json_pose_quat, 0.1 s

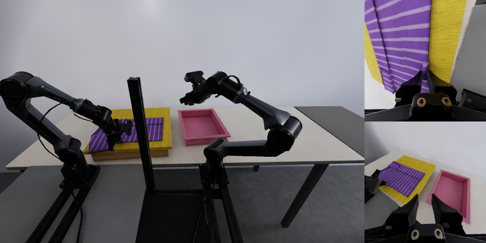R 167 -195 317, 67 42 -61, 53 -85 -1, 31. L 158 168 107, 46 2 -89, -89 -2 -46, 12. Camera -518 -143 622, 86 -2 -52, -3 -100 0
{"right": {"position": [0.167, -0.195, 0.317], "rotation": [0.124, -0.863, -0.244, -0.425], "gripper": 0.031}, "left": {"position": [0.158, 0.168, 0.107], "rotation": [0.174, -0.696, 0.677, -0.161], "gripper": 0.012}}

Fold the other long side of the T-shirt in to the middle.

{"right": {"gripper": 0.032}, "left": {"position": [0.165, 0.168, 0.144], "rotation": [0.163, -0.692, 0.682, -0.170], "gripper": 0.000}}
